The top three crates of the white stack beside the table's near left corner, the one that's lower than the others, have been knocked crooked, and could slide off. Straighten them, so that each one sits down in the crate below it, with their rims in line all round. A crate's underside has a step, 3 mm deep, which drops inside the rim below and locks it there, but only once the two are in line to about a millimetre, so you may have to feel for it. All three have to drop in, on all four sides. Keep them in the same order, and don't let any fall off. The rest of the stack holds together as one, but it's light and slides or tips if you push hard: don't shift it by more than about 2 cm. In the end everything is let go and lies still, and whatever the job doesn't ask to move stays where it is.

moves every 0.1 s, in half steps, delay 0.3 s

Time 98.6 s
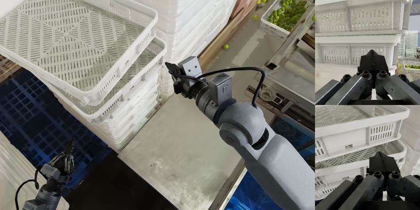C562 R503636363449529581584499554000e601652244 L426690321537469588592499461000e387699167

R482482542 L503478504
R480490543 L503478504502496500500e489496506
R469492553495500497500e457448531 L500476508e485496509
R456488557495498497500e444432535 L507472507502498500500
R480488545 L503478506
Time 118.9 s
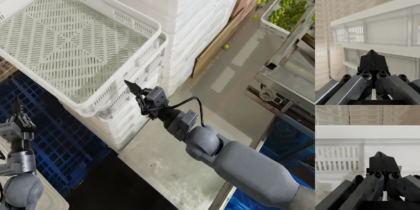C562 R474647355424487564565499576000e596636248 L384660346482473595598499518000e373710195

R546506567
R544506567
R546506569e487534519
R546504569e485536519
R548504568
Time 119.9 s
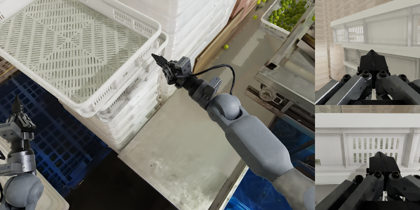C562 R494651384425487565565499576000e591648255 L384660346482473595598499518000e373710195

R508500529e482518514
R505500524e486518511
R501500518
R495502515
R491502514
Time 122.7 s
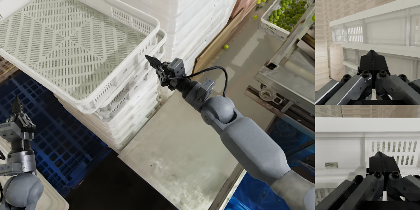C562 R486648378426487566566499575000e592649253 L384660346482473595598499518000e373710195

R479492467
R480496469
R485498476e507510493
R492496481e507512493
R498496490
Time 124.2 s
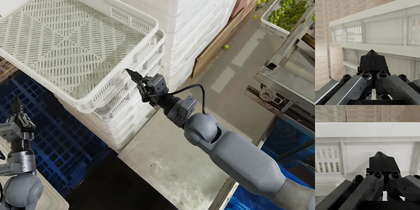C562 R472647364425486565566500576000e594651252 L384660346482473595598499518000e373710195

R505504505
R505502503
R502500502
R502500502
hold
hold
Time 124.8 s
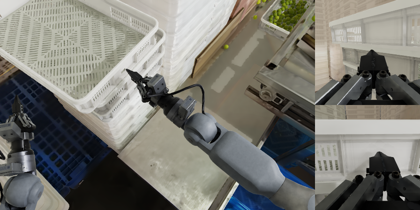C562 R472648364425487565566499575000e594651252 L384660346482473595598499518000e373710195

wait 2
R498496502
R497494505
R495492505
R491490506
R488490500
R485492495
R482496491
R480498490
R482500489
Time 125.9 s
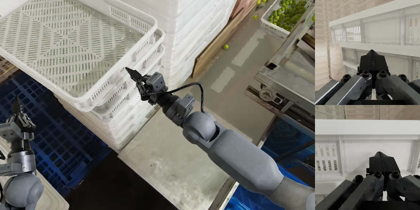C562 R471647366426487566567500575000e593651253 L384660346482473595598499518000e373710195

R484502489
R484504491
R484504491
R486504491
R491502494
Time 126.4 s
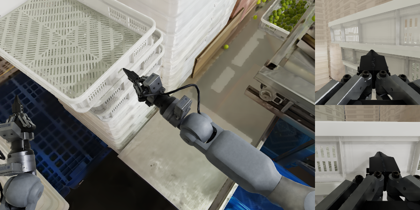C562 R469647365426486566567499574000e592651254 L384660346482473595598499518000e373710195

R491502494
R493502495
R493500495
R493500495
R495500497
R495500497
hold
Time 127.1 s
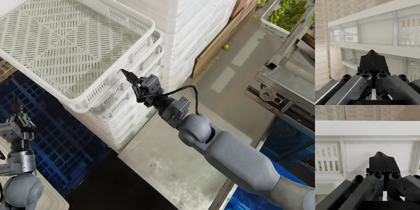C562 R468648364426486566566499575000e592651254 L384660346482473595598499518000e373710195

hold
hold
hold
hold
R496500503
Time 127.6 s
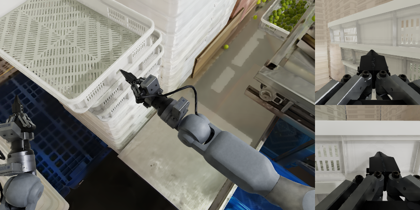C562 R467648363425486565566499575000e591651254 L384660346482473595598499518000e373710195

R491502506
R487502509
R488504511
R490504510
R492504510
R492504510
R492504512
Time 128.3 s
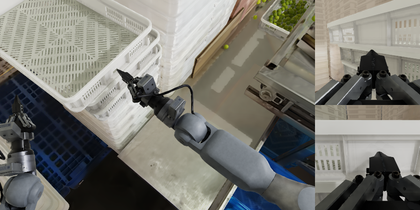C562 R464648364425486565566499576000e589651256 L384660346482473595598499518000e373710195

R490504512
R490504512
R494502509
R498500509
R496498509
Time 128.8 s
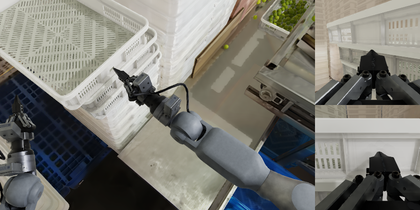C562 R461649366425486565565499576000e587652258 L384660346482473595598499518000e373710195

R494496509
R496492509e495510505
R498492509e494510503
R494492503
R489492498
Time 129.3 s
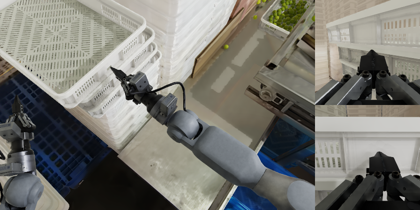C562 R459649367425487565565499576000e585652260 L384660346482473595598499518000e373710195

R487492494
R486494492
R489494494
R491496496
R489498496
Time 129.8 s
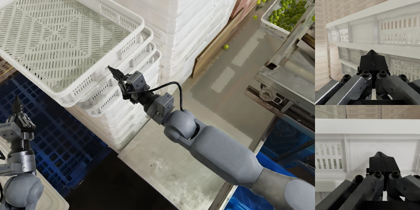C562 R456648367425487565566500575000e584653260 L384660346482473595598499518000e373710195

R489500496
R491500496
R491500496
R493500495
R493500497
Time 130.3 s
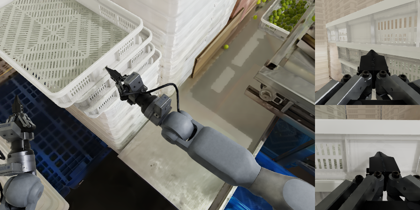C562 R455648366426486566566500575000e584653260 L384660346482473595598499518000e373710196

R493500497
R493500497
R493502497
R493502497
R515506481 L487488517502496502500
R538510464 L472476534504492501500
R560514462500500500540 L469478541502492502500
R562516462500500500540 L474484536502492500500
R556516463498500500540e548524452 L480486532502494500500
R556522465498502500540e545530450 L484490536500496500500
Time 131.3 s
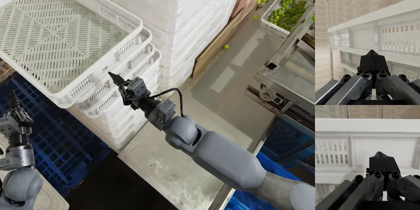C562 R461650360425486565566499575008e589654256 L380656351479471593598500522000e370711203

R559524466498504500540 L487492539500496500500
R557524469500504500540 L491492538
R556530473500504498529 L495496540
R556540475498504498516 L500498541
R557538477498506498506e531522449 L502500540
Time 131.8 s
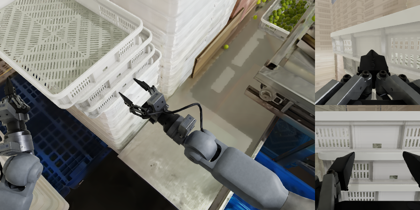C562 R475655351426487566567499574081e601658244 L378652360476470592597499525000e367710215

R555542479495506497500e529524450 L508504533
R555540479496508499500 L514506528
R553538481498508498500 L519506527
R551546482497508496500 L519506527
R554550485495508497500 L519506527
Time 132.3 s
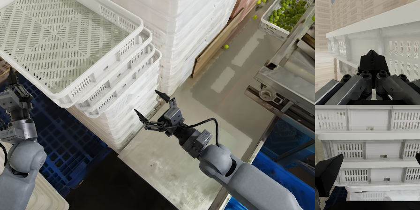C562 R488665345429491570570500571097e608662232 L379652368475470592597499526000e364708225

R552548486495508497500 L519506525e504504532
R552548486497508496500e516518454 L519506525e506504533
R550548486495508497500e514520455 L517508525
R547544489496508499500 L519508523
R531526494498506498500 L511506516
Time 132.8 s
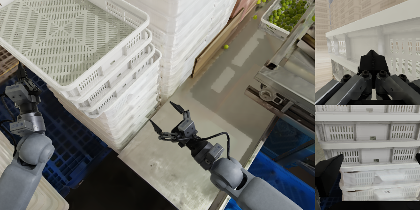C562 R500677341433495574574499567097e613664221 L384652374475470592596499526000e364708233

R516512499 L516504519
R508502500 L521506524
R509500502 L521506524
R509500502 L513506516
R509500502 L511506512
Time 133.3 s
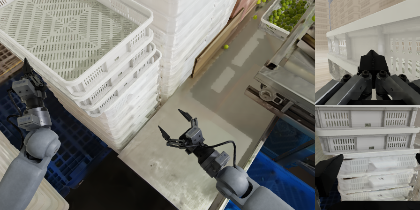C562 R506683339435497576576500565097e615666215 L388652379475470592597499526000e365707239

R509500502 L511506514
R505500503 L511506516
L513506514
L513506514
L513506514
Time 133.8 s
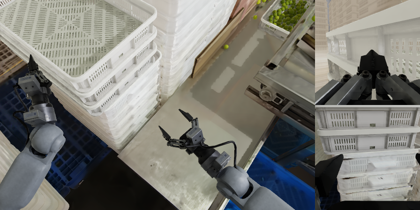C562 R506683339436497577577500564097e615666215 L390653382475470592597499526000e365707244

L508506511
L505504505
L503504504
L503504504
L503504504
